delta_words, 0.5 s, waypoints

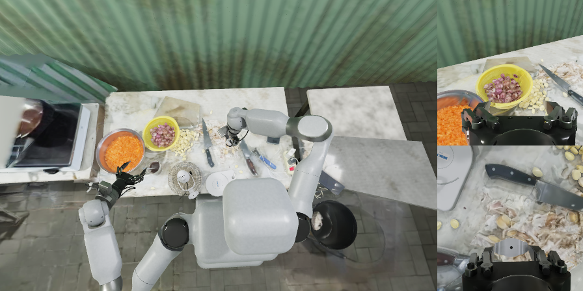R 54 1211 418, -6 100 -4, -55 0 84, 55. L -404 1034 241, 28 57 77, 94 1 -35, 88. Camera 1308, -1 95 31, 100 1 0

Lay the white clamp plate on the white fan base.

R left 68 near 178 ccw 28 close 12
